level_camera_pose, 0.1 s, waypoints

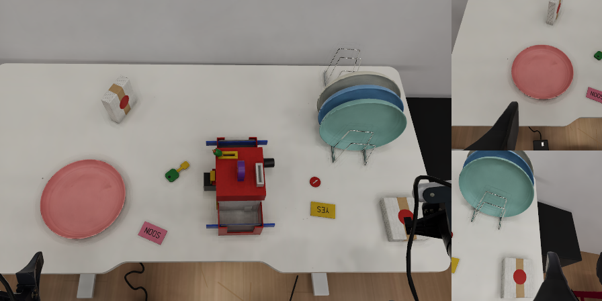R 370 543 194, 30 56 77, 89 -45 -2, 37. L -316 544 85, -3 66 75, 100 2 3, 100. Camera 854, 2 90 44, 100 -2 0
R593636298530556577589455498037 L421636271497566575600502503100

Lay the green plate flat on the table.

R595635307532551580582443504036
